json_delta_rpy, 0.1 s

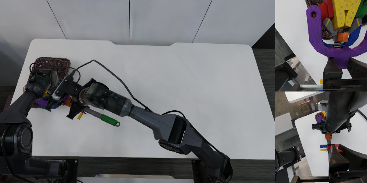R 253 236 246, 25 53 -81, 90 -43 0, 16. L 296 328 140, 3 7 -100, 91 -42 0, 36. Camera -9 15 903, 41 -3 -91, -1 -100 3

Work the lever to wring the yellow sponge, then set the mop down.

{"right": {"position": {"x": 1.0, "y": 2.9, "z": -0.3}, "rotation": {"roll": 0.6, "pitch": -0.3, "yaw": -0.1}, "grip": 0.12}, "left": {"grip": 0.00}}
